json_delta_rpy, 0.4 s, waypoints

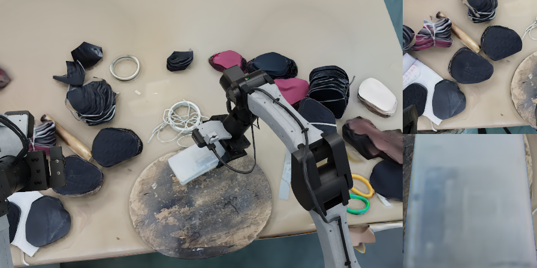R 364 -23 75, -33 53 -79, 88 46 -6, 72. L 275 322 326, 50 0 -87, 1 -100 0, 98. Camera 4 36 1017, 40 -3 -91, -8 -100 0

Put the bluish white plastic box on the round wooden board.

{"right": {"position": {"x": -76.5, "y": 23.2, "z": 5.0}, "rotation": {"roll": 2.2, "pitch": -2.7, "yaw": 19.4}, "grip": 0.62}, "left": {"position": {"x": 0.0, "y": 0.0, "z": 0.1}}}
